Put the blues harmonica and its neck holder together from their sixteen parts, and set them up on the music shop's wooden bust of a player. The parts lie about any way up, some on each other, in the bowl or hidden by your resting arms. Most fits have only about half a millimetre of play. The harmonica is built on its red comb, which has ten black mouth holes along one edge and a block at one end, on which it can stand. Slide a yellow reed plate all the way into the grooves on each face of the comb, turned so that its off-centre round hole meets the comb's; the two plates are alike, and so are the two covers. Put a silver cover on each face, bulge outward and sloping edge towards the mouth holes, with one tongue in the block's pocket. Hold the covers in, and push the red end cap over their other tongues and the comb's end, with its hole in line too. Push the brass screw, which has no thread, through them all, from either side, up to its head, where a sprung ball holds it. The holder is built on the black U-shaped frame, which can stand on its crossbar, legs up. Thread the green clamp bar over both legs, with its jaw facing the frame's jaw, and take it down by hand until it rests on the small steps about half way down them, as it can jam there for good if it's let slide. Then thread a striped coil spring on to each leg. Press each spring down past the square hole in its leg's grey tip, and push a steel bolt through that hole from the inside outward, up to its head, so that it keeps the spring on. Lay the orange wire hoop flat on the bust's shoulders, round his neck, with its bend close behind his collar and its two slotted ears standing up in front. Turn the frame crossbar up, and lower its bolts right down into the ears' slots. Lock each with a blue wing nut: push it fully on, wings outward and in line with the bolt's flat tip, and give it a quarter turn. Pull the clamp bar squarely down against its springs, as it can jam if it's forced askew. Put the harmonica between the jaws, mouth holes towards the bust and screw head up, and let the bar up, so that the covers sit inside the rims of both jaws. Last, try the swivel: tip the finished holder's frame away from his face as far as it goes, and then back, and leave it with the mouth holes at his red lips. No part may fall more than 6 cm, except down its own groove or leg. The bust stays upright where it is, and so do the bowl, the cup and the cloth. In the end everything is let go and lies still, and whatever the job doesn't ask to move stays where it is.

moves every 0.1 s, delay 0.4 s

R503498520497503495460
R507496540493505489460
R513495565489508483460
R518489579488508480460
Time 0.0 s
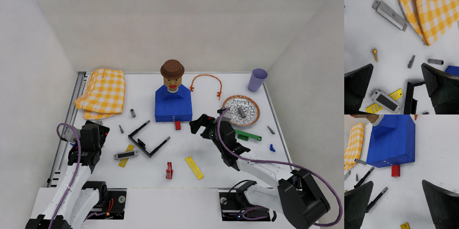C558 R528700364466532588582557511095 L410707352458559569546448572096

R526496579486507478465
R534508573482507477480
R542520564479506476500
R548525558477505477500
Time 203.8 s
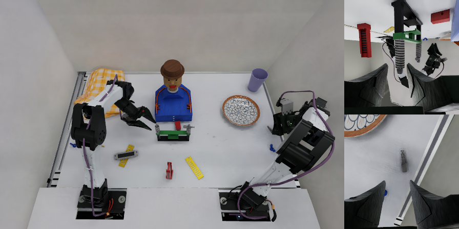C558 R625718363475587543593508536047 L473702361562570466548500587039

R499505501
R499504501
R499502501
hold
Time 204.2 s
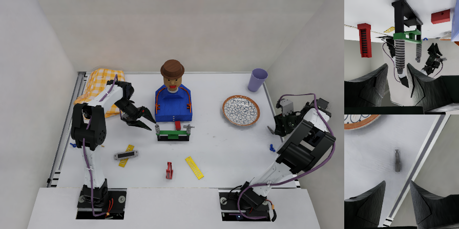C558 R627718364477587545590502543047 L473702361562570466549500587039

hold
hold
hold
hold
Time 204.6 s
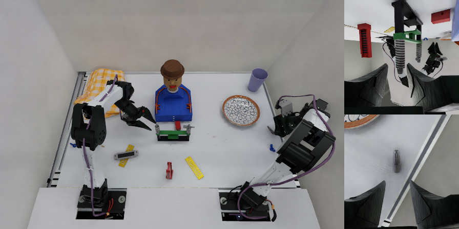C558 R627719364477587545590501544047 L473702360562570466549499587039

R497503502500501501487
R494506506500501501487
R494509506500501501490
R495510505
R498510503
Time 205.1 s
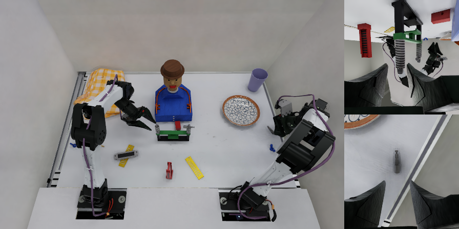C558 R627719365477587544589501545045 L473702360562570466549499587039

R500509503
R500509504
R500509504
R499510503
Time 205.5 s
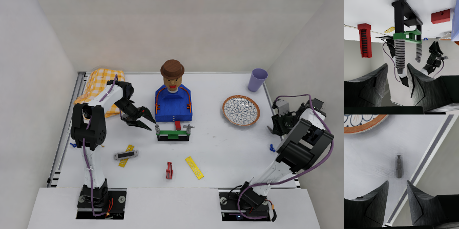C558 R625722366476587544589501546034 L473702360562570466549499587039

R499509503
R499509503
R500509504
R500509504
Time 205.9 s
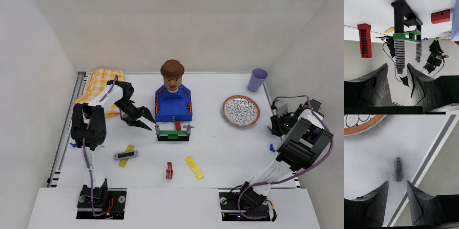C558 R625724367476587544589501545034 L473702361562570466549499587039

R499510503
R499507502
R500504502
hold
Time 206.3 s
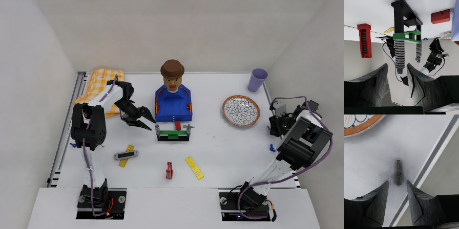C558 R625727368476587544589501545034 L473702361562570466549499587039

hold
hold
hold
R500500501500501500465
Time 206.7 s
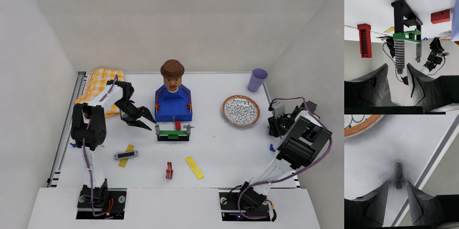C558 R624729368476587544589501545034 L473702361562570466549499587039

R500501500500501500465
R499501499500501500479
R499501498499500501489
R499501498499500500489
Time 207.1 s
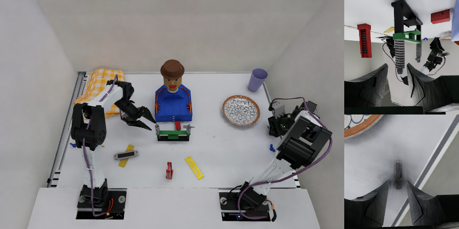C558 R625729368477586545590501545028 L473702361562570466549499587039

R498501498499500500489
R499501498
R499501498
R499500498
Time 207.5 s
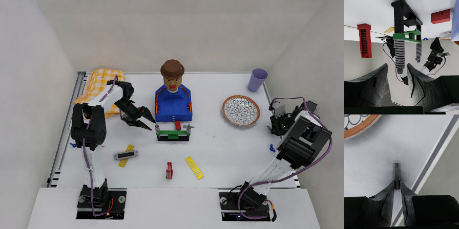C558 R625729369478586545590501544011 L473702361562570466549499587039

R499500498
R499500498
R499501498
R499501498
R499501498
R498488498
R498476498
R486458507499496500490
R474440518500492500490
R457429534503487499490
R443425541505484499490
R430437536504482500490
R423449530503482500490
R420459523502482500490
